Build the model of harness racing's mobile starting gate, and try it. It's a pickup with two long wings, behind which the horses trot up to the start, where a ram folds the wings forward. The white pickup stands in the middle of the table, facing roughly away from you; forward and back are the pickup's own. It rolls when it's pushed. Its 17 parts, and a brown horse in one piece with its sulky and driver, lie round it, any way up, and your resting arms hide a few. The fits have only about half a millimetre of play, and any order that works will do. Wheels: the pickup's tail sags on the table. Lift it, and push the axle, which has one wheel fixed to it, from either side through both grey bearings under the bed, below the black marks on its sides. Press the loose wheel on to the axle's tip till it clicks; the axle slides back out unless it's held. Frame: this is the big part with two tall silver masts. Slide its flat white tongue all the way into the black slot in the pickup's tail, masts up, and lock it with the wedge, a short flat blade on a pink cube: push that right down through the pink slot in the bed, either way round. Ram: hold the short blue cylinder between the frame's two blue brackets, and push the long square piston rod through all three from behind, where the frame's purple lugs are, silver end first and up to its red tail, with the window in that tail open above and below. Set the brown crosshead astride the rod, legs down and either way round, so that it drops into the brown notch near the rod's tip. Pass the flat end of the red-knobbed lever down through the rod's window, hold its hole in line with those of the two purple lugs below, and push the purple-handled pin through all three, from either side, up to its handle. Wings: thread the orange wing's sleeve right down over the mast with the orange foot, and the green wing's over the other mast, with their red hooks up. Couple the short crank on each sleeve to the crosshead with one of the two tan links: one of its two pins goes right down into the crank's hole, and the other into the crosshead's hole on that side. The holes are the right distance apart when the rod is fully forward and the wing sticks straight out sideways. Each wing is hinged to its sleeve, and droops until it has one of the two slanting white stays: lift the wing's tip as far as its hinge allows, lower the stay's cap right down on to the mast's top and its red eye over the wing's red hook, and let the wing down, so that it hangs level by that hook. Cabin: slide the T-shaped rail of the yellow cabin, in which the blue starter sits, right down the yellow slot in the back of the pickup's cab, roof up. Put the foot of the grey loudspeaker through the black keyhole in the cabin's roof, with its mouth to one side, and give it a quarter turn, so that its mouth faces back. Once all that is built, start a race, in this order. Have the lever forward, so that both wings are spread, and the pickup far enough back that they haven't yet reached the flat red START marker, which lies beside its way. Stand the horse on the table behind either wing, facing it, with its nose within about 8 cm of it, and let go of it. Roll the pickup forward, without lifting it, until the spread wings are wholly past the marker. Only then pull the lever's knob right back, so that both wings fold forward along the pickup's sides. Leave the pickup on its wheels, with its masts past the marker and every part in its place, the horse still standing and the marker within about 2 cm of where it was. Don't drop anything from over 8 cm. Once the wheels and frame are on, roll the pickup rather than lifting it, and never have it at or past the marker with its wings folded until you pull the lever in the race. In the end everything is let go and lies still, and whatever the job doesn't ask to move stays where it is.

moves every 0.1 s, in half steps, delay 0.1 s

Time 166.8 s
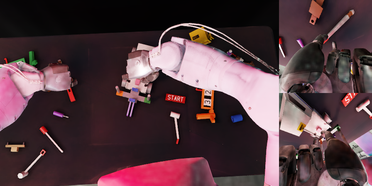C578 R498712311492600504597509475026e570617269 L427726309488593534592498540028e409623237

hold
L500504500
L500506500
L500508500
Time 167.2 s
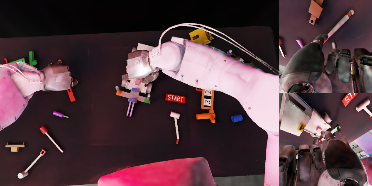C578 R498712311492600504597509475026e570617269 L427726309488593534592497540028e409623237

L498508500e514494514
L500506500e516492516
L499502504
L500506502
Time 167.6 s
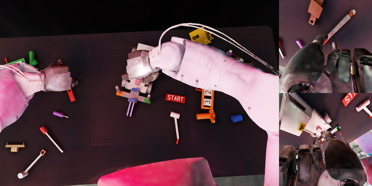C578 R498712311492600504597509475026e570617269 L427727309488593534592497540028e411623239

L500508500
L500508500
L500506500
L500506500
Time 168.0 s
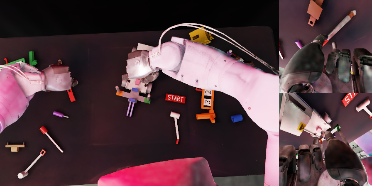C578 R498712311492600504597509475026e570617269 L427729310488593534592498540028e412624240

L500506500
L500508500500500498500e511502510
L500508502e511502510
L500504502
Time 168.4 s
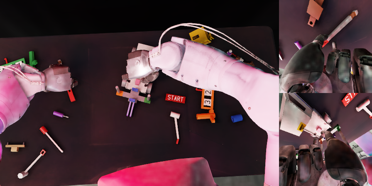C578 R498712311492600504597509475026e570617269 L427730310489593534592497540028e413625240

L500506500
L500506500
L500508500
L500508500
